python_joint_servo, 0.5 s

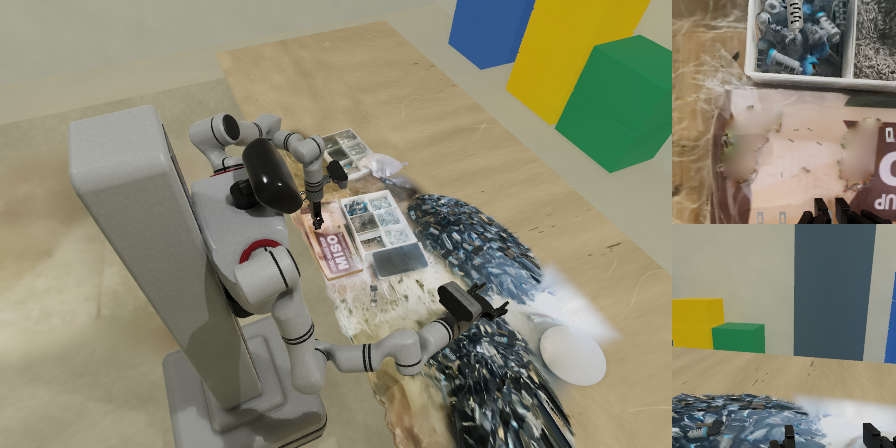R joints 8 113 -59 -87 -108 -48 124, 522 -332 175, 93 25 -25, 26 -97 1, 63. L joints -36 -92 118 115 123 107 -246, 231 182 34, 0 0 -100, -3 -100 0, 12. Camera -59 -686 1105, 25 60 -76, 92 -39 0
right.servo_j([0.147, 1.972, -1.034, -1.526, -1.892, -0.840, 2.170])
right.gripper.move(0.063)
left.servo_j([-0.630, -1.613, 2.052, 2.015, 2.149, 1.868, -4.285])
left.gripper.move(0.012)

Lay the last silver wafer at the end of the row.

left.servo_j([-0.894, -1.723, 2.035, 1.728, 2.132, 1.857, -4.320])
left.gripper.move(0.011)
